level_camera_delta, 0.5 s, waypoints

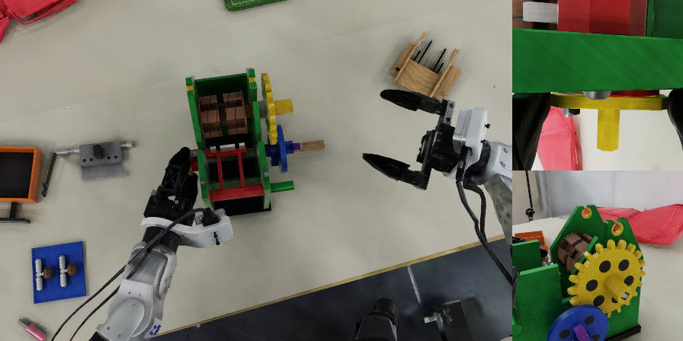R 153 628 217, -95 -11 31, 31 1 95, 80. L -97 749 196, 24 29 92, 6 95 -32, 55. Camera 835, 0 97 25, 100 0 0

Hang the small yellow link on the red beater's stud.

R500500500500500500501 L498507505538500507460
